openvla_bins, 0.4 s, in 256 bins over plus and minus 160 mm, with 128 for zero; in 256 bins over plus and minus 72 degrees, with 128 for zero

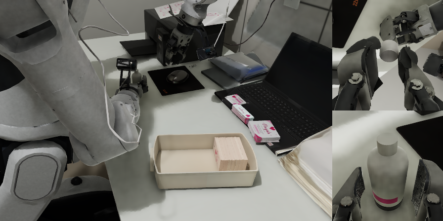R -113 -117 1042, 10 -50 86, 99 6 -8, 54. L 16 -174 908, -37 70 61, -62 30 -72, 18. Camera 551, 0 -82 -58

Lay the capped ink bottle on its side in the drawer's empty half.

128 127 130 128 128 128 26 128 128 128 128 128 128 0
